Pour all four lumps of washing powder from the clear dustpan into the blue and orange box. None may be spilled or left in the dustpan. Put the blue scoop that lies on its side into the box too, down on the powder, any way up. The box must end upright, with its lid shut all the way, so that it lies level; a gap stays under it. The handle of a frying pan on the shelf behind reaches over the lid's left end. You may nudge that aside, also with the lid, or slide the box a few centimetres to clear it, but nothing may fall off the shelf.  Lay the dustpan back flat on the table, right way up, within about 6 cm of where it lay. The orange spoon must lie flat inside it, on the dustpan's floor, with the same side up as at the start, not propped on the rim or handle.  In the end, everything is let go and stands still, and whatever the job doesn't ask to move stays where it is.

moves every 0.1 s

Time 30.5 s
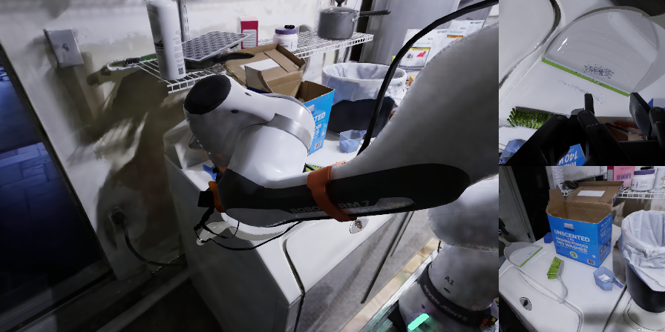C536 R508608373520588544402513517041e592513285

R532494527490473502500
R531492529490472503500
R530490529491472503500
R525489530492473504500
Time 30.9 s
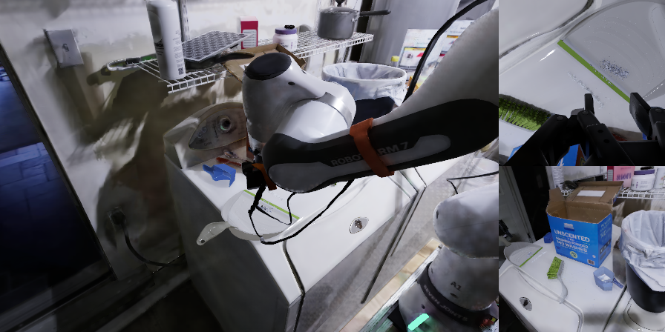C536 R519609382510593535402515489041e602507291

R519488531492474504500
R503490533493476505500
R489492535493477506500
R472496536494481506500
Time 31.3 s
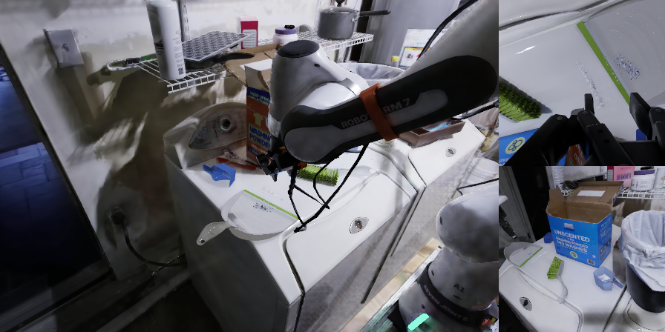C536 R524610391503597526407512465041e605503300

R460497536495484506500
R453496536496486505500
R450495539497488505500
R449494541497489505500
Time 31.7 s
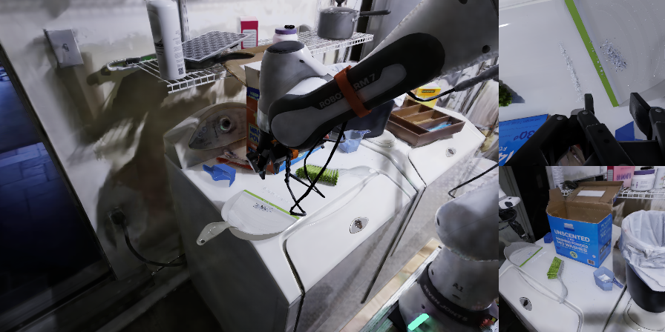C536 R516613397498598520412508453041e601500314

R448495542498489505500
R456492535499492505500
R456493535499492505500
R454492536500491505500
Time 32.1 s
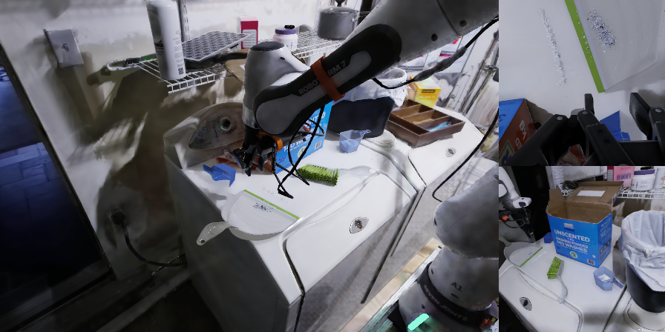C536 R505617405495599513417503444041e596500334

R451492539500490504500
R459490534500492504500
R459492535499492504500
R459492537499492503500
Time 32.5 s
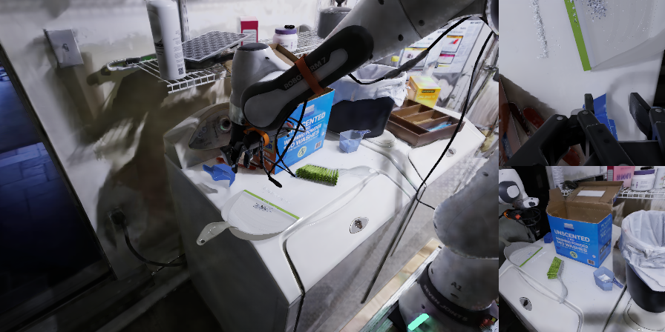C536 R495619412491599509422499438041e592504349

R456492540499491503500
R464490534499493502500
R462493535499494502500
R461494538499494503500
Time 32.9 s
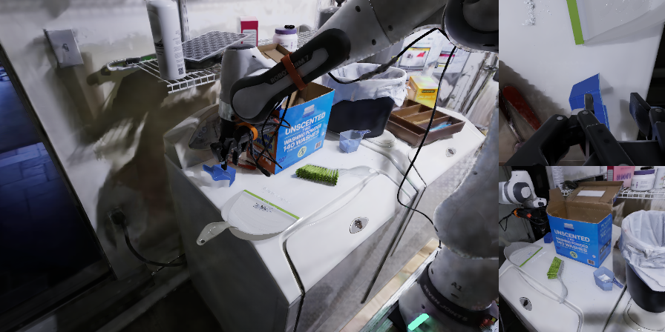C536 R486622419489599503426494433041e589510362

R458494540499494503500
R465492535500495502500
R468492534500496502500
R471491532501496502500
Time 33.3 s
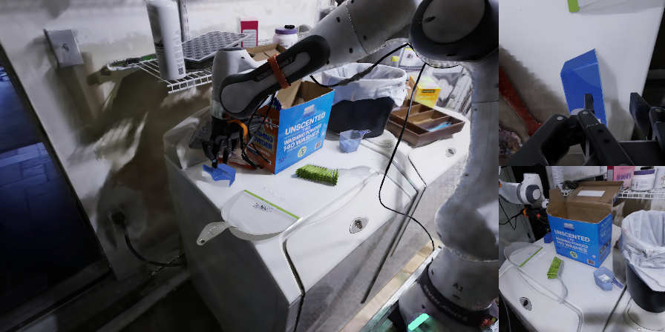C536 R478626425487599497429489430041e585518373

R473489530502497502500
R476487528503497502500
R479485526503498502500
R481483524504498502500
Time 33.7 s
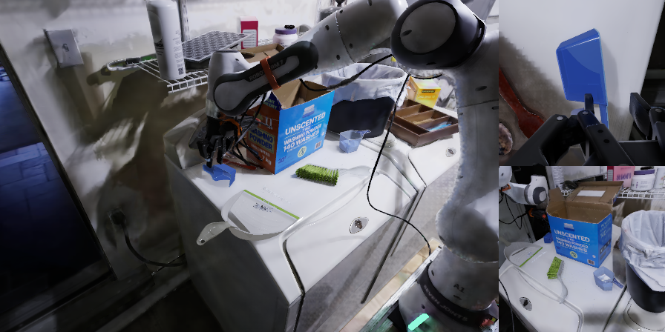C536 R474628429486599493431485429041e582524378

R484482523504498501500
R485482521505498501500
R485482521505498501500
R486482520505498501500
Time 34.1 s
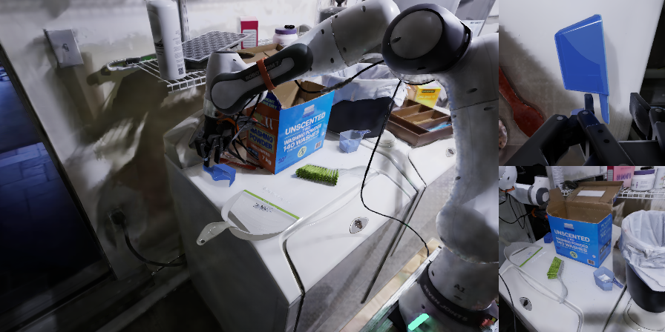C536 R471629431485598491432483429041e580527380

R488481519505498501500
R490480518506499500500
R492478516506499500500
R493478515506499500500
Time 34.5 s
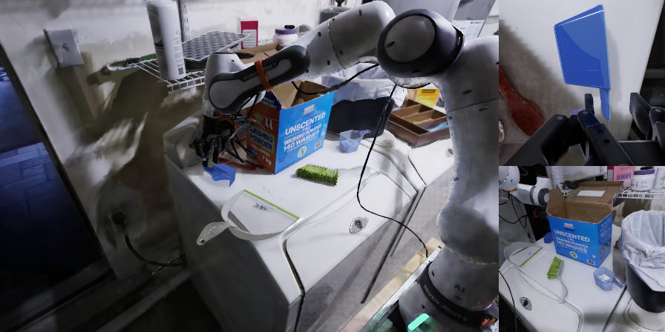C536 R470630433484598490432482429041e579529382

R494477514506499500500
R494477514507499500500
R496480511506499500500
R499485506504500499500
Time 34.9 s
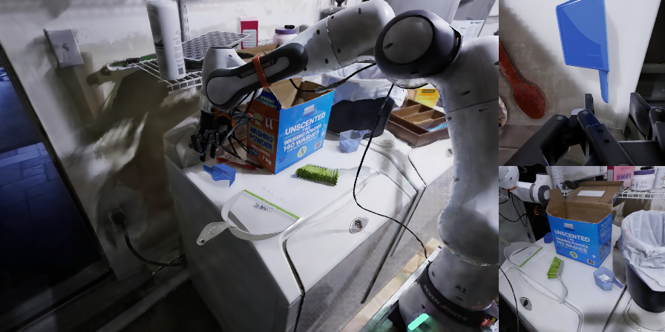C536 R468627436483598493433484428041e578529381

R503491503
R504495501
R504499500
R503502499
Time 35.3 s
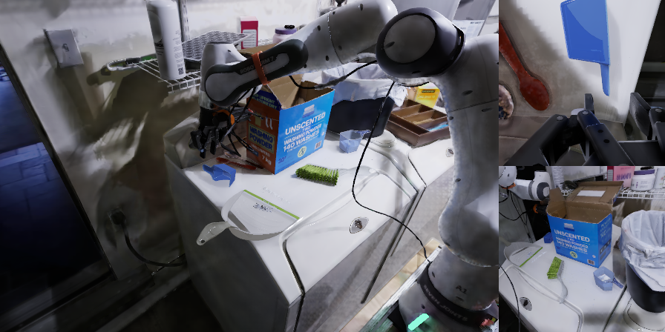C536 R468624437484599496433486427041e578528380

R502503498
R501503497
R501502497
R500502497
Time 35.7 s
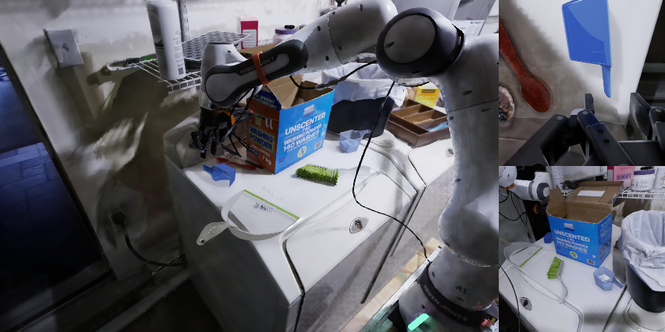C536 R468624437485599496433486427041e578528380

R500501498
hold
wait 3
R498503499
R497508498500500501500
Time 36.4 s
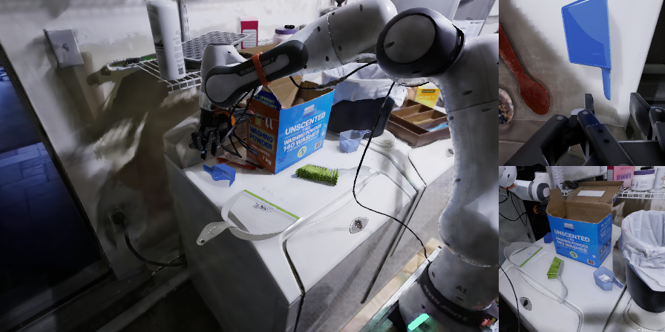C536 R469625436485599495433487427041e578528380

R495516498
R494522498500499501500
R492529499
R490533500501498501500
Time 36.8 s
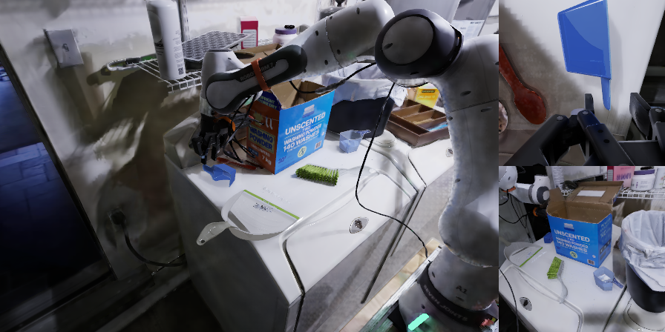C536 R468630434485599495434486427041e577529380

R488535501
R488535501
R490525503501499501460
R491516504501499501460
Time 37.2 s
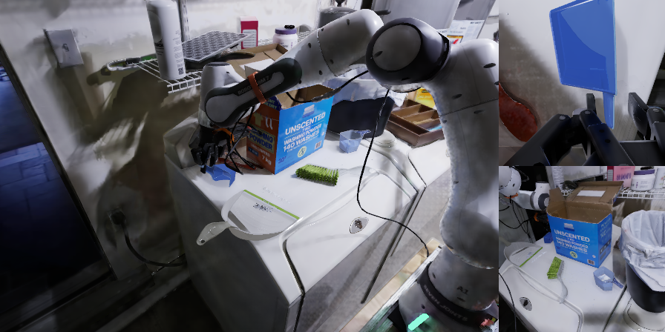C536 R467638433485599495435486426033e575532381

R493509505501500501462
R493505506501500501472
R493505506501500501482
R493505506501500501493
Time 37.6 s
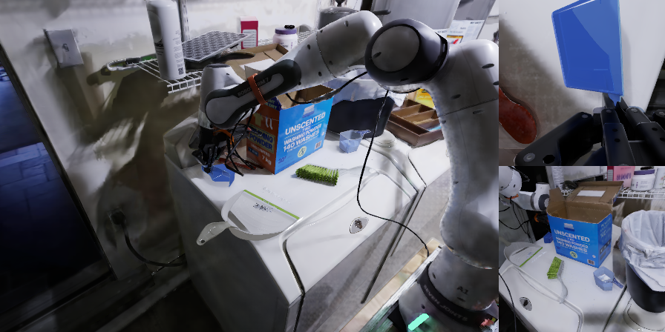C536 R467638433485599495435486425006e575532382

R494505505501500501494
R494505504500500501494
R495505503500500501494
R497504502
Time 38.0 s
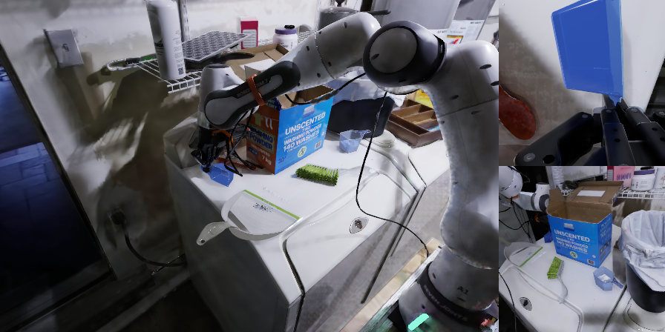C536 R466638434484599496435486425006e574533382

R498504501
R499503500
hold
R502493499
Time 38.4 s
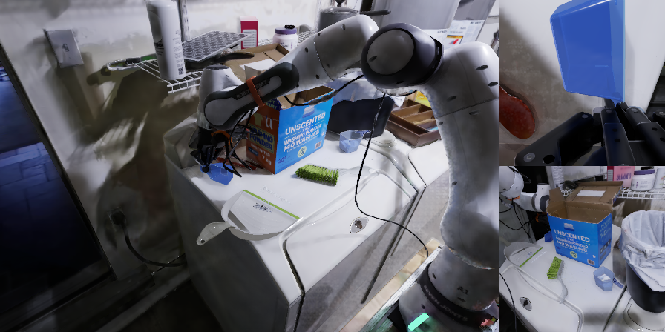C536 R465639435484599496435486425006e574534383

R503485499
R504468499
R506451499
R507454497
R508462493
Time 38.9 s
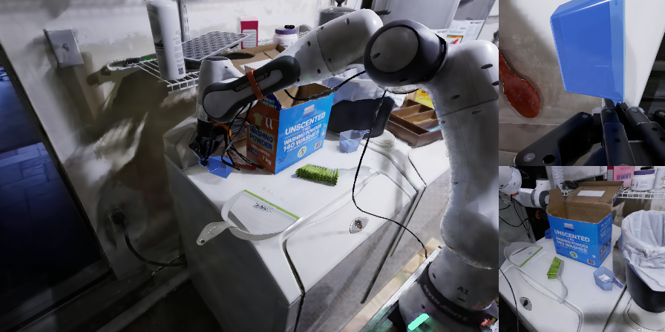C536 R464632437483599498435487425006e574532382

R509474490497499498494
R509483490496499499494
R508487490496500499494
R506488492
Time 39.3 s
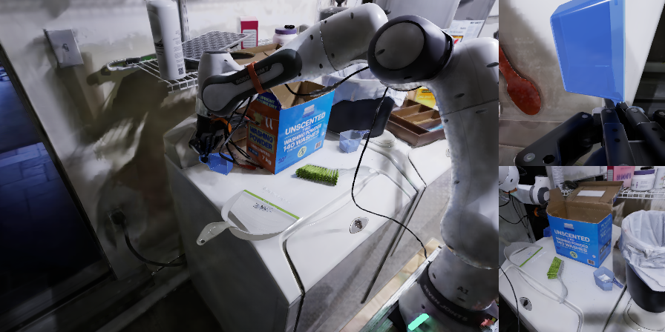C536 R465629436484599497434487426006e575531380

R505490495
R504494497
R504498498
R503502498
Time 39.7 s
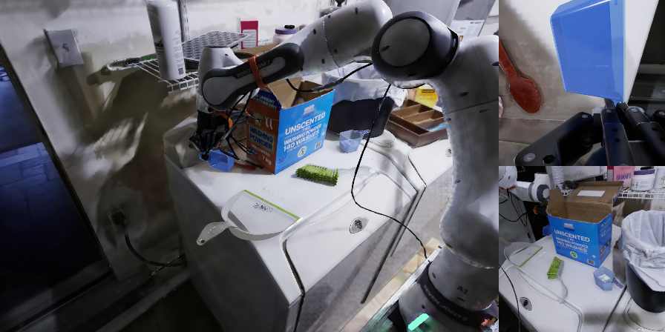C536 R466626435484599495435486426006e576529380

R502503498
R501502499
hold
hold
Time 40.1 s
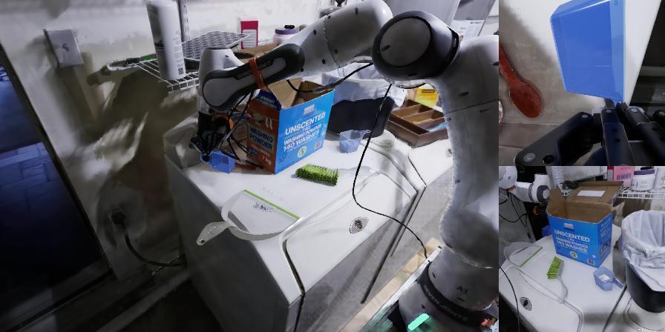C536 R467627435485599495435486426006e576529380

R499499501
R498500501
R498500501
R498500501
R498501501
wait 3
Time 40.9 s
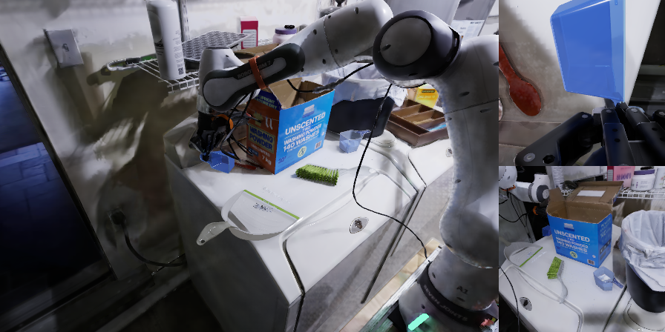C536 R466627435484599495435486425006e576529379

R506496498501497500494
R512491495502495500494
R525482489503491500494
R536473484504488500494
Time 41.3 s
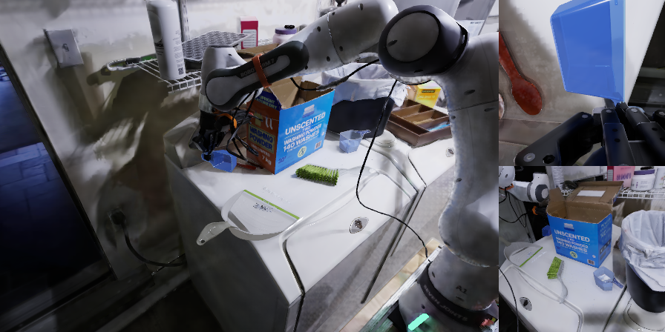C536 R468626434484599495438486423006e578527379

R549464479505483499494
R559458474507481499494
R565456472508479498494
R569455470509478498494
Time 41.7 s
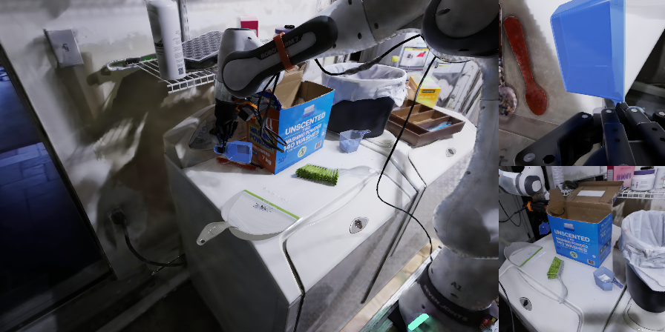C536 R483613427483599496456489411006e589513366

R571456469510478498494
R571456470511478498494
R570454474511479497494
R568452477511480497494
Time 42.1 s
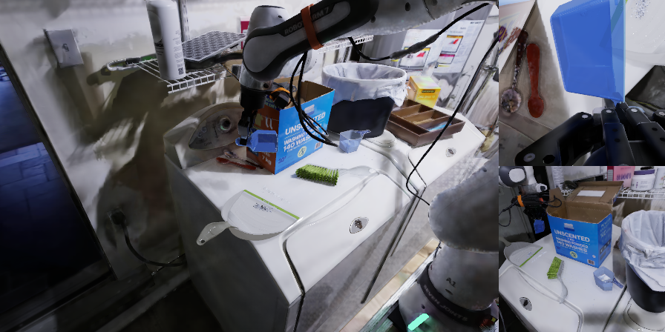C536 R498602420483599498475494403006e596502346

R564448484509483496494
R560444492507486496494
R553439503504489496494
R546437511502492496494
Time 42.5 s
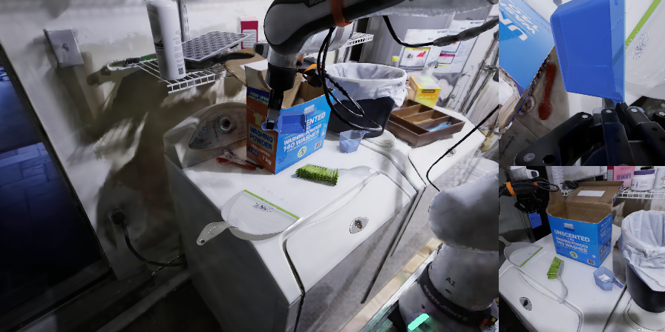C536 R517587418487599504489503401006e598500322

R539435518500494496494
R534433523499496496494
R531436530498495495494
R531440536498495495494
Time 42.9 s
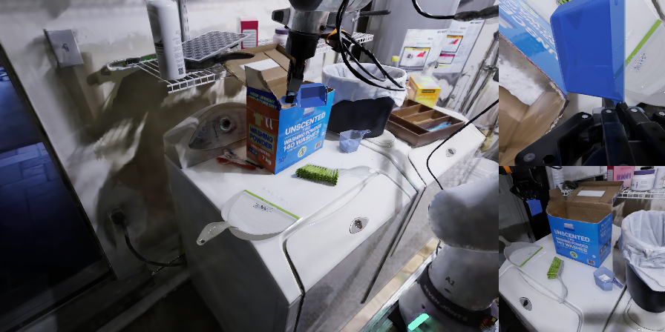C536 R531568424490599505493505400006e600500319

R525454543498493495494
R519467549498491496494
R511480545498491497494
R506492548497490497494
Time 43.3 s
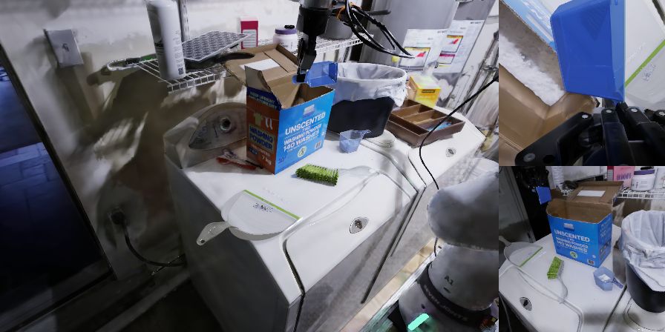C536 R538559435492600506499506400006e601499326

R503499550497489497494
R502503553498488498494
R501506556498487498494
R501508557499487499494
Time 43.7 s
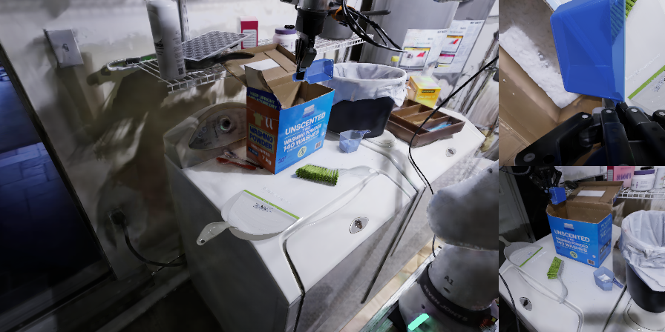C536 R539561445493600504509505400006e601500337

R500509559499488499494
R499505547499491500494
R499509547500493500494
R500513547500494499494
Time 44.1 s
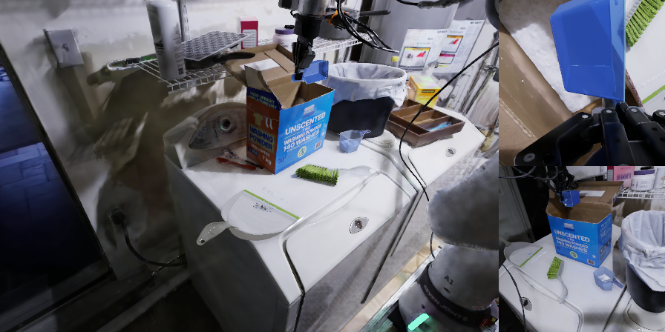C536 R540565457493600503518504402006e602502350

R501517551501494499494
R501525550501497499494
R501531549
R501534545501501498494
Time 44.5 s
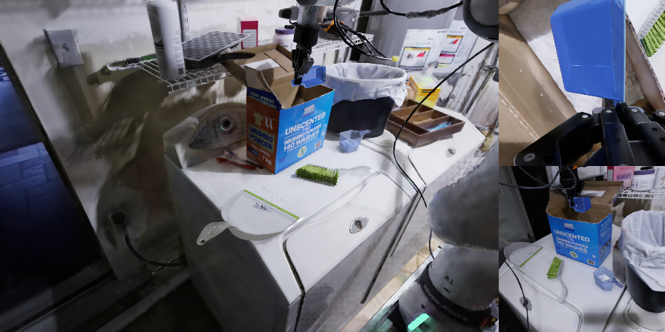C536 R542573469493600502521504402006e602506360

R500538536500502497494
R499541529500503497494
R498542524500504497494
R498544517500504496494
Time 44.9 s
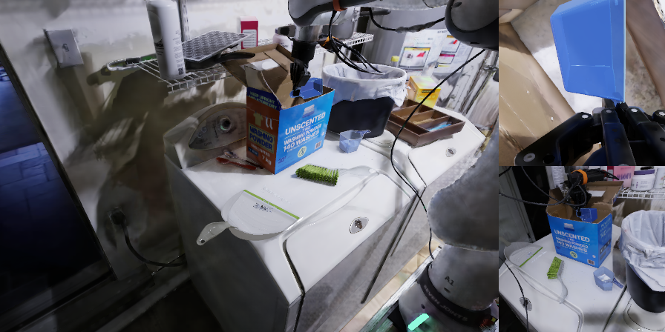C536 R543586474494600501519502402006e602510367

R498547511500504496494
R498548506500504495494
R499545504501503495494
R499540503501503496494
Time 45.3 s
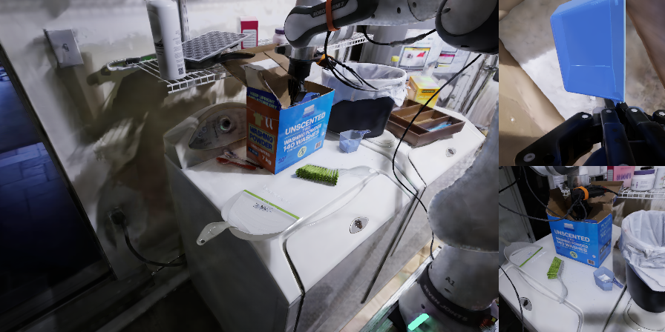C536 R543598475496600499517500402006e601512371

R499533503501502496494
R500527504501502496494
R500517506502502497494
R499514507502502497494
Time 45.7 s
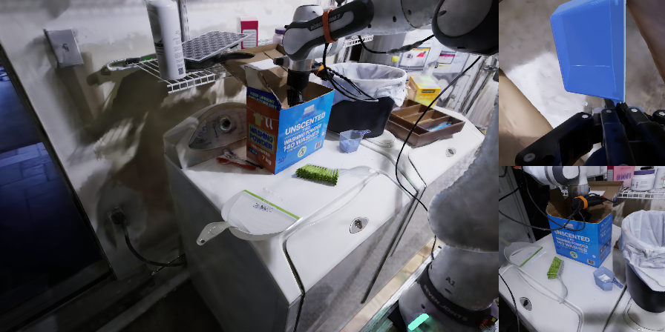C536 R543606473497600498517498401006e601513372

R499513507502501497494
R499514507502501497494
R499514508502501497494
R499514508502501497494
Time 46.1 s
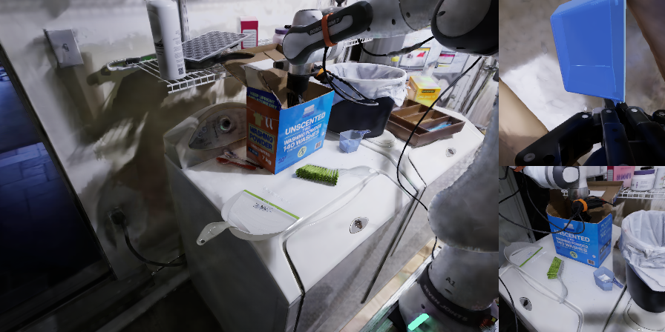C536 R543609473497600498517498401006e601513372

R499511508502501497494
R498511508502501497494
R498512509502502497494
R498510509502502497522
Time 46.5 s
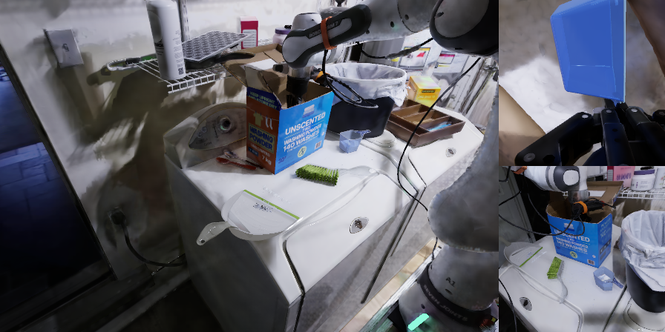C536 R543612473498600498517498401007e601514373

R499508509502501497522
R499506509502501497521
R500504508502501497511
R500503507502501497500
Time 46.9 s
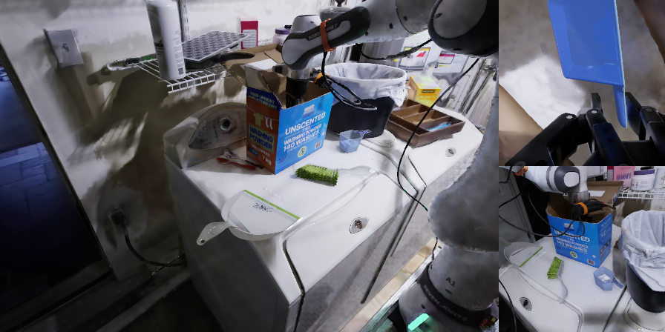C536 R542613473498600498516499401028e601514373

R501503506502501497500
R500503506
R498502505
R498502505
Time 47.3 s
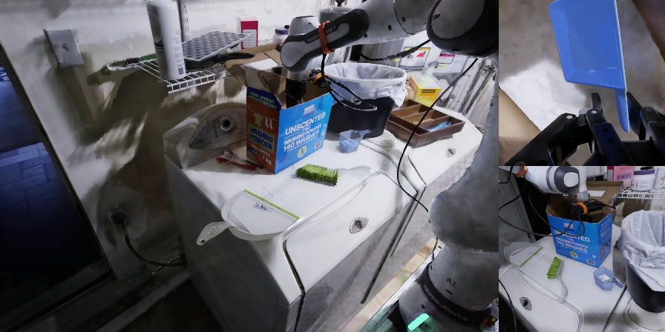C536 R543614474500600500516500401028e600514374

R497500504
R498499504
R498499503
R499499502
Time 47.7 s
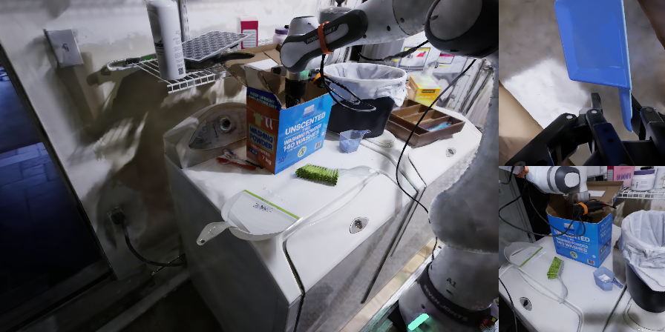C536 R542614475500600500516500401028e600515374

hold
hold
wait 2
R500491499499501500500
R501483498
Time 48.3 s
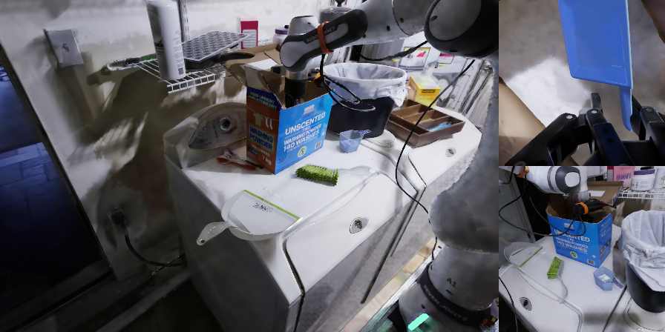C536 R542613475500600501515501401028e600515374

R501466497498502502500
R502453495496503502500
R502437493495505504500
R501425491494506505500
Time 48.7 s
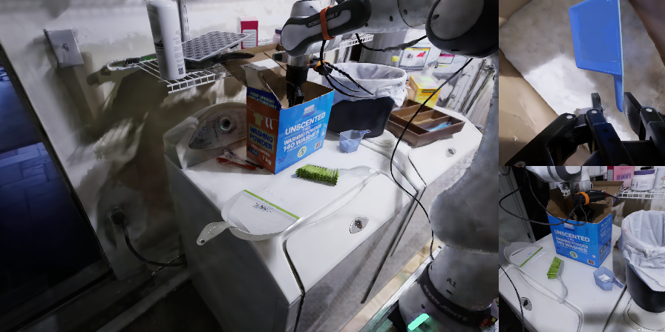C536 R542601477499600499512499401028e600514373

R504425495494509507500
R507429499493511509500
R512440507492514511500
R515450514492516513500
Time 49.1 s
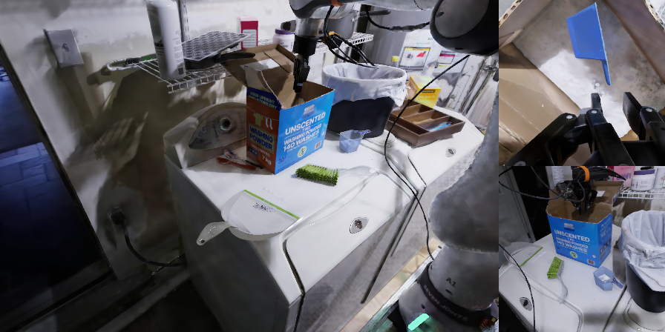C536 R545582478493600497503497400028e601513372

R517459522491519516500
R517466528491520517500
R517469532490521518500
R516469534490521519500
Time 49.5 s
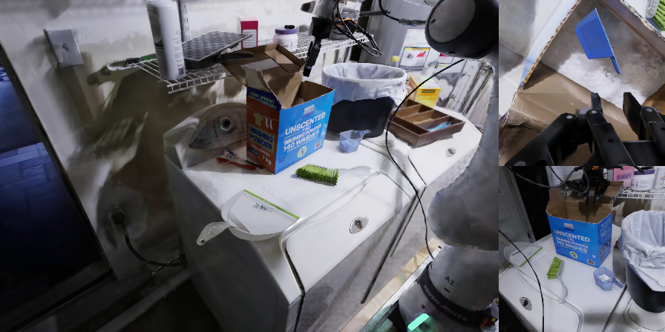C536 R553569487478597494480489403028e605517378

R514469535491521519500
R513469535491521519500
R509472533491521519540
R505476532491520520540
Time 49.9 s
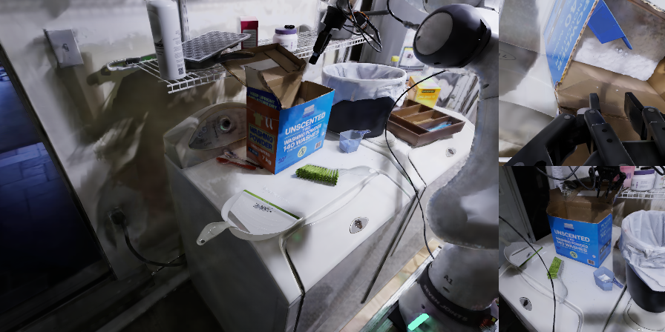C536 R559562497462592494460478411036e608526388

R500483530491520520540
R497488528490519521540
R494491526490519521537
R493492524490519521528
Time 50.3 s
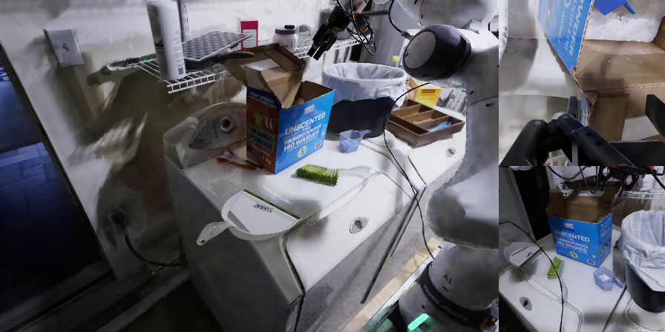C536 R559561505448585496449465422070e610535394

R492492523490519521518
R492491523490519521509
R490491520489518522500
R489492516488517522500
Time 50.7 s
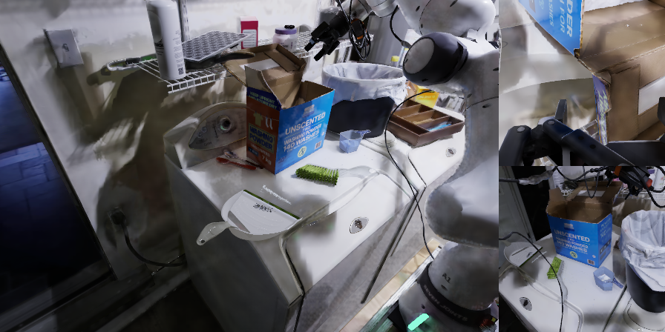C536 R557562513432573500442446439088e613539397

R488494511486516522500
R487495507484515521500
R486495504483514521500
R485495502483513521500
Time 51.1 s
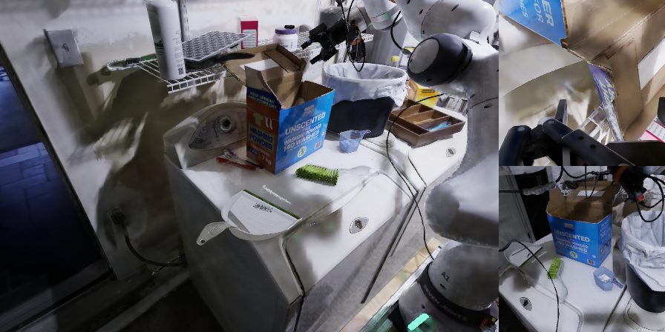C536 R554563517420560502445428458088e616540398

R489494500488509516500
R491494499488508515500
R491492499489509515500
R492491499489509515500
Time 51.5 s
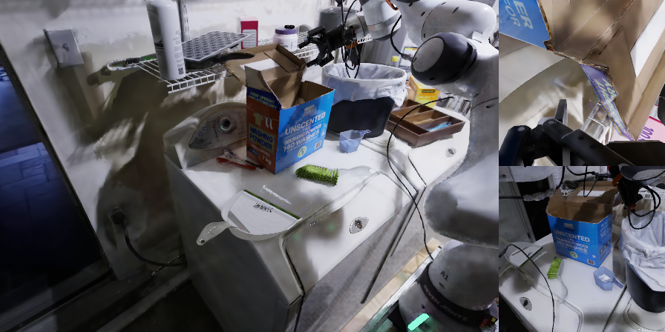C536 R551564519413549503452417471088e618540397

R492493498489509514500
R493493497488509514500
R492493496488509514500
R495491495491506511500
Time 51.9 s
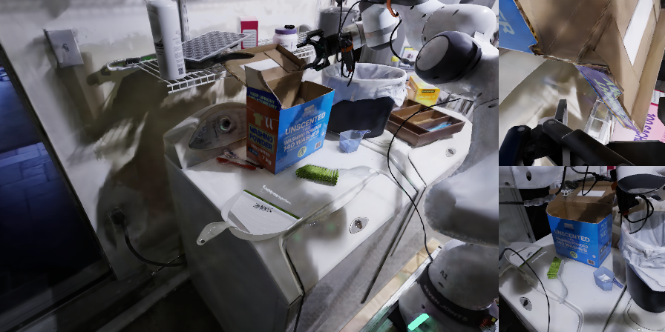C536 R548565520408539505461409484088e619540397

R498490493494504507500
R500488493497503504500
R501487493498502503500
R501487493499502503500
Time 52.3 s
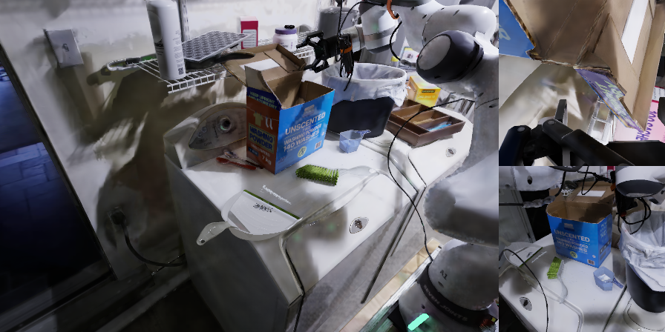C536 R547565520407536506463408487088e620539397

R501488493499502503500
R501492492
R500499492
R498505494
